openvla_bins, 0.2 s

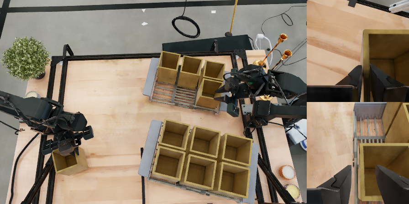R 251 -26 905, -68 13 72, 21 -91 36, 25. L -291 194 872, 20 80 57, -94 33 -13, 6. Camera 1034, 0 -36 -93

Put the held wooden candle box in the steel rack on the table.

109 122 106 129 123 112 84 153 97 118 128 116 94 0
